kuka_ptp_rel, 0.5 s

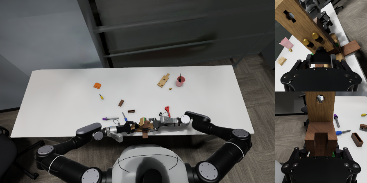R joints 62 57 -107 -97 54 -27 33, 304 -31 86, -1 97 -25, 100 1 0, 48. L joints -65 66 116 -104 -8 -35 3, 303 60 76, 18 -95 -25, -80 0 -60, 38. Camera 59 29 1159, 43 0 -90, -5 -100 -2

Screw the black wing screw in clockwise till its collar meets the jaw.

R: GRIP(4.9)
L: PTP_REL {A1 2.60, A2 0.10, A3 -1.02, A4 -0.01, A5 11.19, A6 1.57, A7 8.99}
L: GRIP(0.0)
